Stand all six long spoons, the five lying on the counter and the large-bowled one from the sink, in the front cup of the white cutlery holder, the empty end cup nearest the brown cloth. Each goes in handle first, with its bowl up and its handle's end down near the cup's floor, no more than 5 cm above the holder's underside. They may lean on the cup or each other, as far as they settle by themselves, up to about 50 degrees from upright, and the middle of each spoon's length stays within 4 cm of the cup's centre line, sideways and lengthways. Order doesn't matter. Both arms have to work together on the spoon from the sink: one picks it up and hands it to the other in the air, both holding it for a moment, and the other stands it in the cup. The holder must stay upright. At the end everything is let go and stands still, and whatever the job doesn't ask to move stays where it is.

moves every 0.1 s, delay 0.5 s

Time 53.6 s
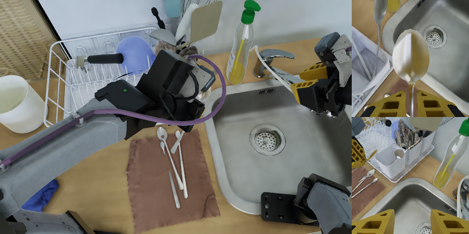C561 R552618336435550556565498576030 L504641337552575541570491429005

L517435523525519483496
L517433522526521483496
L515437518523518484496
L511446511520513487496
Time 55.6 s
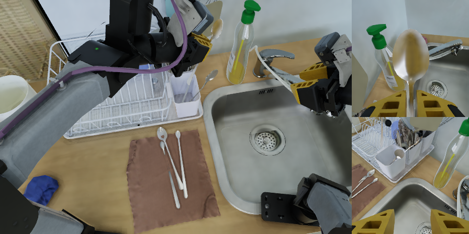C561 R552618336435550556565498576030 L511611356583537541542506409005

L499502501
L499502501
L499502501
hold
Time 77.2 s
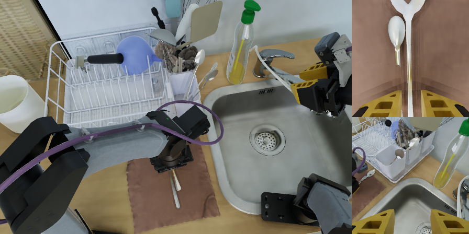C561 R552618336435550556565498576030 L485684316495599513596501529014

L500512497
L502505499499500497496
L504498501501500495496
L504499501501500495496
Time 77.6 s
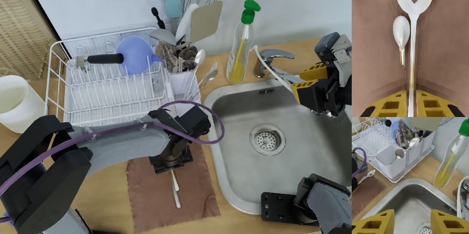C561 R552618336435550556565498576030 L484684315493599513596503528005

L504499501501500496496
L504499501501500496496
L504499501501500496496
L504499501501500496496
L504499501501500496496
L504499501501500496496
L503500500501500496496
hold
L500499498
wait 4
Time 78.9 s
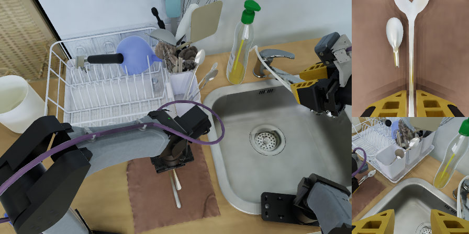C561 R552618336435550556565498576030 L486684316496599514596500528005

L505492492
L511485484
L517484476499502501496
L519485472499503502496
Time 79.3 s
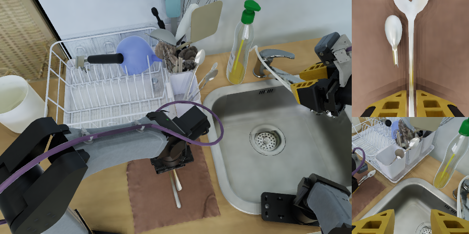C561 R552618336435550556565498576030 L486684316497599514596499528005

L519494473498505503496
L520503473499506503496
L513506483499504503496
L506508492499501503496
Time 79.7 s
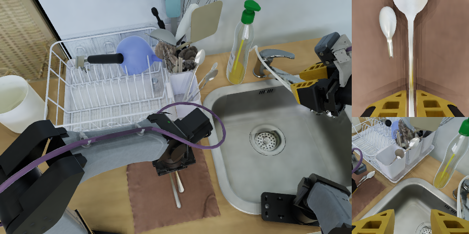C561 R552618336435550556565498576030 L488682313499599515596497527005

L501510500499498503496
L500511502499498503496
L500511502499498503496
L500510502500498503496
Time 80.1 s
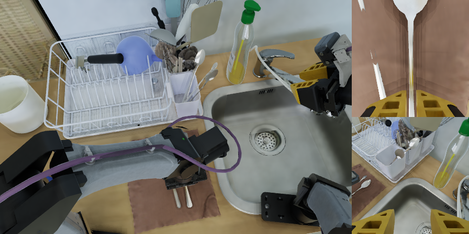C561 R552618336435550556565498576030 L495681304500599514598497518005

L499510502499498503518
L499509501499499503518
L498509501499499503514
L498509501499499503500
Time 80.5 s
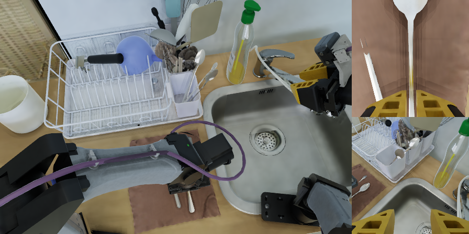C561 R552618336435550556565498576030 L496682302500599514599498517005

L498509501499499503500
L498508501499499503500
L499497501
L500486502
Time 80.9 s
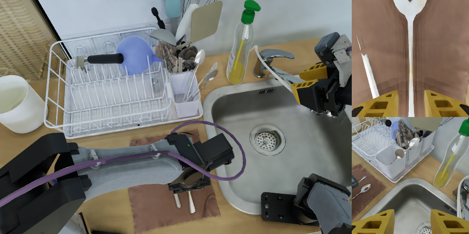C561 R552618336435550556565498576030 L496682302501599514599497517021

L499477512500499501500
L498469522498499502500
L497465527494500502500
L495467523490502503500
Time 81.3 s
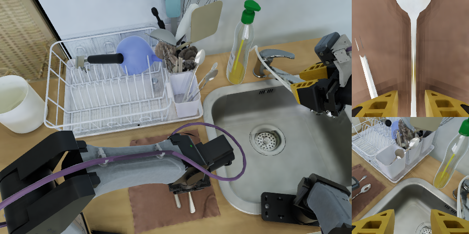C561 R552618336435550556565498576030 L496684302498599513599500517022

L492486511489504503500
L490501501491506502500
L491509495493506500500
L493510495495506499500
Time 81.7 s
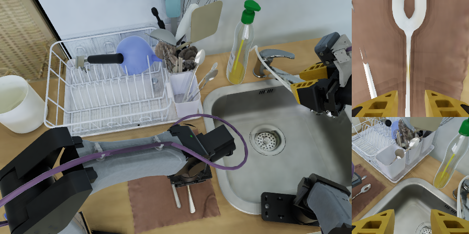C561 R552618336435550556565498576030 L497679307499599513598498521022

L495511496496505498500
L499509500498504497500
L501508502499504496500
L501508503499503496500
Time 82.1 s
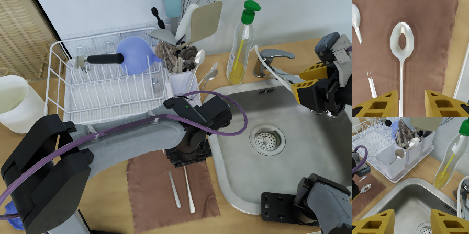C561 R552618336435550556565498576030 L497675315501600508598498522022

L501507501499503497500
L501505500499503497500
L501503499499504498500
L500503498499503499500
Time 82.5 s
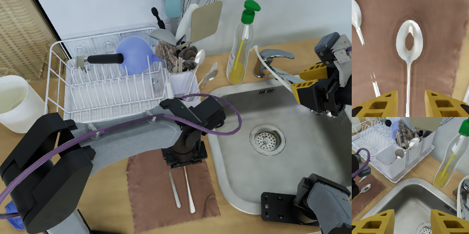C561 R552618336435550556565498576030 L495677314502600505598497521022

L500502498499503500500
L500502498499503500500
L499501498
L499501498
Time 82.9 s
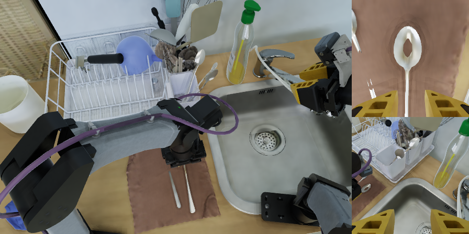C561 R552618336435550556565498576030 L495679315505600505598494521022

hold
hold
hold
hold
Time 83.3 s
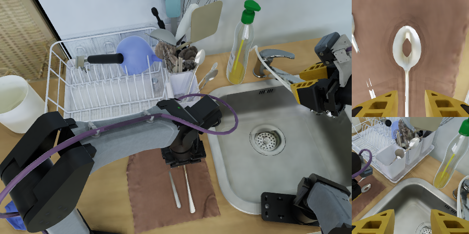C561 R552618336435550556565498576030 L495679315505600505598494519022

L500507499499501502500
L500515498497502504500
L499518497496502505500
L499516497496502504500
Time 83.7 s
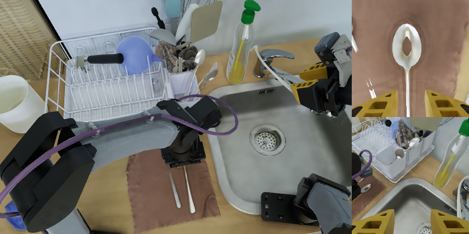C561 R552618336435550556565498576030 L495679315505600504598495518022

L499511498498501503500
L500510498498501503500
L500509498498501503478
L500509498498501503478
L500509498498501502493
L500509498
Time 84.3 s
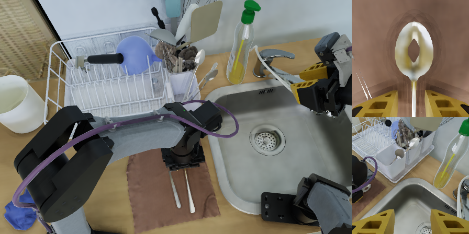C561 R552618336435550556565498576030 L494685314500600500599500516022

L500509498
L500509498
L502502500500500500496
L504496501501500498496
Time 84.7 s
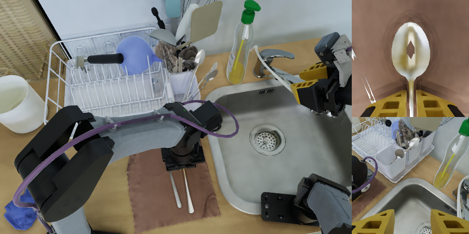C561 R552618336435550556565498576030 L494685314499600500599501516005

L506485501507505496496
L507474500513510493496
L509463501518515491496
L511454503522518490496
L513452511524519490496
L512454514524518490496
L511454519524518491496
L511452522525518491496
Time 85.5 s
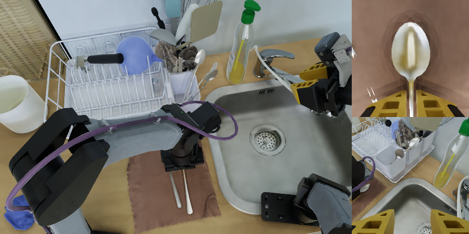C561 R552618336435550556565498576030 L494683313502600502599498512005

L512449526526519490496
L512447529526519490496
L512446532526519490496
L512444536526519490496
